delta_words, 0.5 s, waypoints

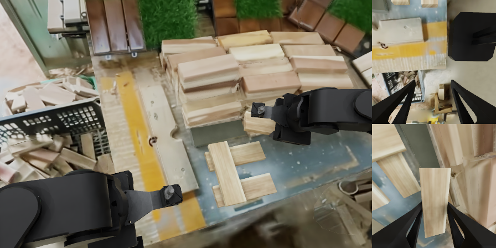R 279 515 268, -9 95 29, 13 -27 95, 48. L -47 468 51, 19 98 5, 24 0 -97, 72. Camera 583, 11 89 45, 99 -12 0

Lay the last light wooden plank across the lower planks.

R left 17 down 12 near 38 tipnear 2 cw 21 tipleft 2 close 14 L right 0 tipaway 0 open 1
